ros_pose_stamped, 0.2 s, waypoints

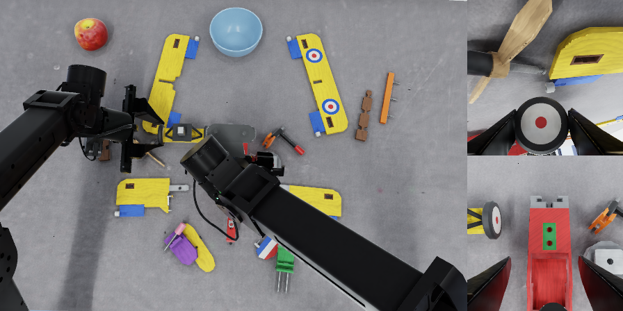R 377 -9 77, 58 -1 -81, -4 -100 -2, 60. L 436 148 44, 14 -63 -76, 98 -2 19, 44. Camera 145 -8 766, 32 0 -95, 1 -100 0
right_pose: {position: {x: 0.3769, y: -0.0088, z: 0.0773}, orientation: {x: -0.952, y: 0.024, z: -0.306, w: 0.003}}
right_gripper: {position: 0.0605}
left_pose: {position: {x: 0.4360, y: 0.1480, z: 0.0439}, orientation: {x: 0.692, y: 0.635, z: -0.172, w: 0.297}}
left_gripper: {position: 0.0438}

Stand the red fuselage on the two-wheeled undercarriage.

right_pose: {position: {x: 0.3796, y: -0.0116, z: 0.0756}, orientation: {x: -0.949, y: 0.025, z: -0.314, w: -0.004}}
right_gripper: {position: 0.0603}
left_pose: {position: {x: 0.4355, y: 0.1469, z: 0.0446}, orientation: {x: 0.692, y: 0.634, z: -0.175, w: 0.297}}
left_gripper: {position: 0.0327}
